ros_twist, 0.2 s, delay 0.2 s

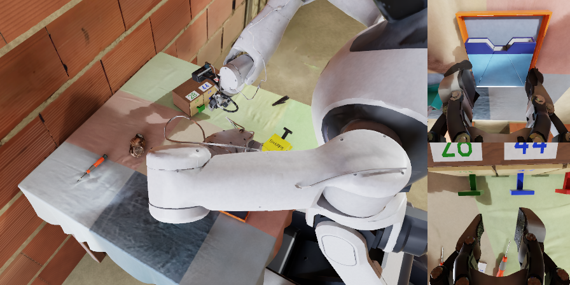R 474 -147 59, 40 -10 -91, -28 -96 -1, 45. L 247 151 46, 0 -1 -100, -100 -6 0, 68. Camera 69 600 969, 29 -52 -80, -87 -48 0

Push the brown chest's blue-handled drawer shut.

right_twist: {linear: {x: -0.009, y: 0.001, z: 0.023}, angular: {x: 0.00, y: 0.00, z: 0.00}}
right_gripper: {position: 0.046}
left_twist: {linear: {x: 0.000, y: 0.000, z: 0.000}, angular: {x: 0.00, y: 0.00, z: 0.00}}
left_gripper: {position: 0.027}
